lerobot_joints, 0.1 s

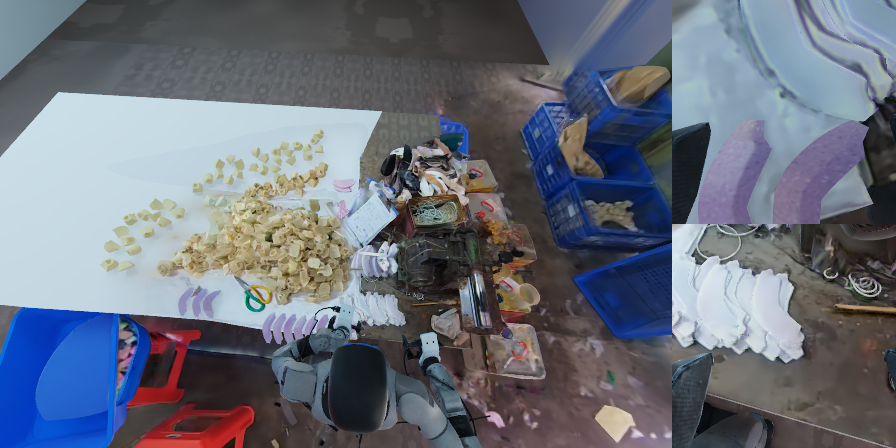R joints 58 -48 -19 -52 47 20 3, 157 -218 143, 77 19 -61, 24 -97 0, 82. L joints -19 28 -51 -31 -87 38 82, 197 18 51, 51 -15 -85, -18 -98 7, 82. Camera 56 53 1109, 46 3 -89, 8 -100 0
{"right_j1.pos": 58.1, "right_j2.pos": -47.7, "right_j3.pos": -19.3, "right_j4.pos": -51.6, "right_j5.pos": 46.5, "right_j6.pos": 19.9, "right_j7.pos": 3.3, "right_grip.pos": 100, "left_j1.pos": -19.2, "left_j2.pos": 27.7, "left_j3.pos": -50.8, "left_j4.pos": -31.5, "left_j5.pos": -86.8, "left_j6.pos": 37.8, "left_j7.pos": 82.1, "left_grip.pos": 100}

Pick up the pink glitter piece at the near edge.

{"right_j1.pos": 58.1, "right_j2.pos": -47.7, "right_j3.pos": -19.3, "right_j4.pos": -51.6, "right_j5.pos": 46.5, "right_j6.pos": 19.9, "right_j7.pos": 3.3, "right_grip.pos": 100, "left_j1.pos": -20.8, "left_j2.pos": 26.5, "left_j3.pos": -54.7, "left_j4.pos": -31.4, "left_j5.pos": -89.2, "left_j6.pos": 37.4, "left_j7.pos": 87.8, "left_grip.pos": 100}
